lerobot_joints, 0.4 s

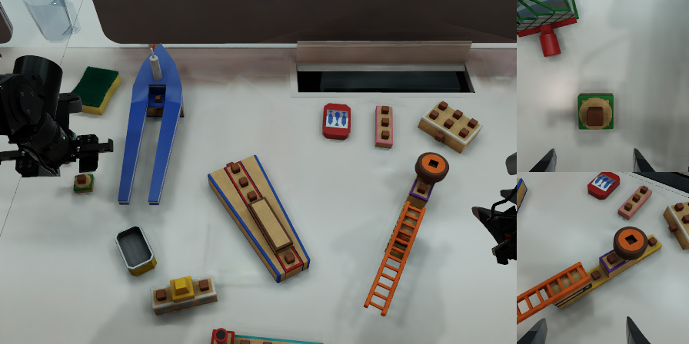R joints -21 67 54 -37 -38 -39, 324 -307 189, 65 40 -65, 53 -85 1, 50. L joints 1 113 89 -48 -2 -7, 445 315 69, 25 4 -97, 14 -99 0, 47. Camera -3 -8 719, 57 2 -82, 3 -100 0
{"right_j1.pos": -20.5, "right_j2.pos": 67.2, "right_j3.pos": 53.7, "right_j4.pos": -37.2, "right_j5.pos": -37.5, "right_j6.pos": -38.8, "right_grip.pos": 57, "left_j1.pos": 0.7, "left_j2.pos": 113.1, "left_j3.pos": 89.4, "left_j4.pos": -47.9, "left_j5.pos": -1.8, "left_j6.pos": -6.6, "left_grip.pos": 53}

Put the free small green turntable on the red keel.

{"right_j1.pos": -20.5, "right_j2.pos": 67.2, "right_j3.pos": 53.7, "right_j4.pos": -37.2, "right_j5.pos": -37.5, "right_j6.pos": -38.8, "right_grip.pos": 58, "left_j1.pos": 1.2, "left_j2.pos": 116.7, "left_j3.pos": 88.6, "left_j4.pos": -44.0, "left_j5.pos": -1.0, "left_j6.pos": -5.8, "left_grip.pos": 54}
